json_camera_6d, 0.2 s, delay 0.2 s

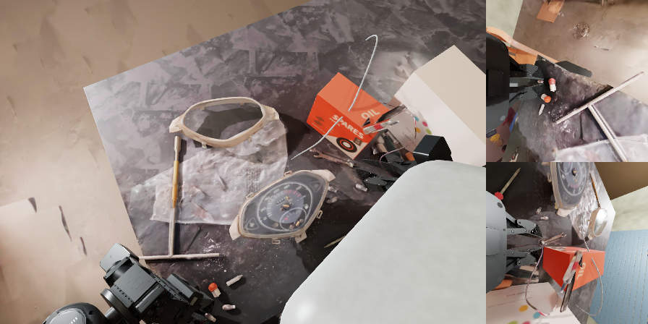R 269 10 774, -49 -22 84, 65 -74 18, 24. L -76 303 692, 28 48 83, 58 -77 26, 9. Camera 772, 0 -32 -95
{"right": {"position": [0.269, 0.010, 0.774], "rotation": [-0.583, -0.634, -0.508, 0.646, -0.741, 0.183], "gripper": 0.024}, "left": {"position": [-0.076, 0.303, 0.692], "rotation": [-0.769, -0.406, 0.494, 0.576, -0.775, 0.260], "gripper": 0.009}}

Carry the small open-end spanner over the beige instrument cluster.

{"right": {"position": [0.271, 0.012, 0.774], "rotation": [-0.583, -0.637, -0.504, 0.649, -0.739, 0.183], "gripper": 0.026}, "left": {"position": [-0.077, 0.304, 0.692], "rotation": [-0.769, -0.406, 0.494, 0.576, -0.775, 0.260], "gripper": 0.021}}
